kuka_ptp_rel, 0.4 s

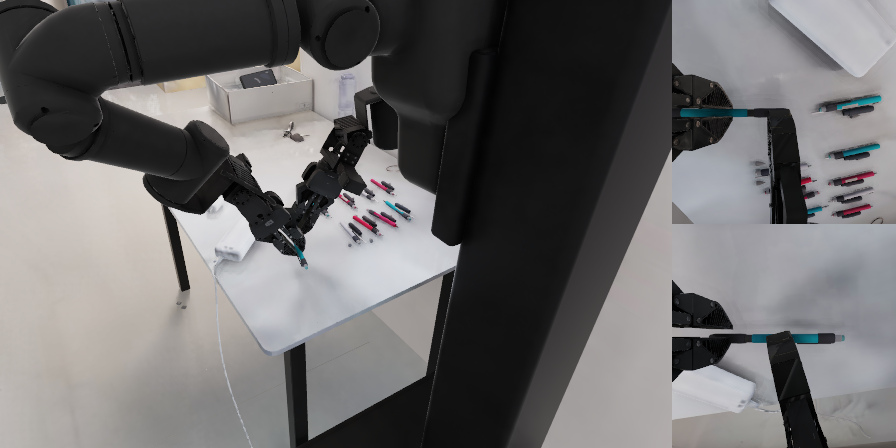R joints -54 -25 97 -111 41 14 52, 267 157 54, 9 50 -86, 19 84 50, 10. L joints -19 88 -68 -134 103 20 16, 202 180 56, 17 -52 -84, -17 -85 49, 11. Camera -522 504 617, 73 -42 -54, -49 -87 1

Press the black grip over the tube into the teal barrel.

R: PTP_REL {A1 0.94, A2 -1.59, A3 0.17, A4 0.12, A5 0.94, A6 -1.43, A7 -4.31}
R: GRIP(0.0)
L: PTP_REL {A1 -0.03, A2 0.01, A3 -0.02, A4 0.04, A5 -0.02, A6 -0.04, A7 0.05}
L: GRIP(0.0)
